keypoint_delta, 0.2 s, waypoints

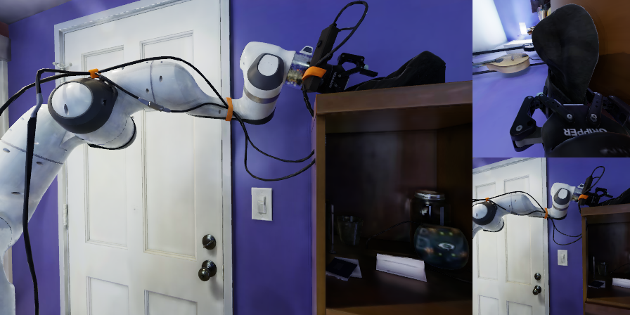R 351 -161 565, 94 32 -9, -31 94 15, 84. Camera 293, 0 1 100, 100 1 0

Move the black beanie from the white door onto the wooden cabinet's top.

R477489498501495498500504499
